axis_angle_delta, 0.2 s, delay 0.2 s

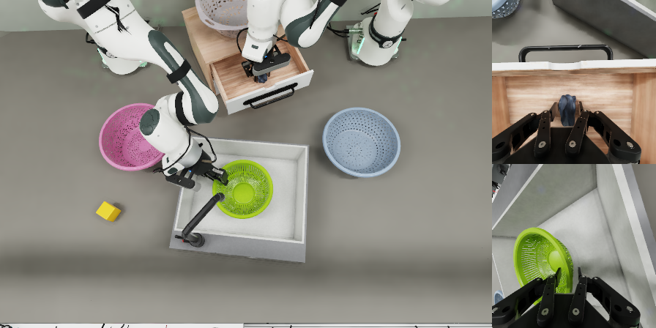R 558 -95 73, 19 41 -89, -37 -81 -45, 40. L 182 52 137, 0 0 -100, 36 -93 0, 51. Camera 843 23 1026, -34 -3 -94, 1 100 -4

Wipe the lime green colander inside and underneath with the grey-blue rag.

right position: -0.2 -0.1 0.1; rotation: -0.98 -0.17 0.00 0.4; gripper: 0.0
left position: 0.0 0.1 0.3; rotation: 0.98 0.17 -0.01 0.4; gripper: 1.0
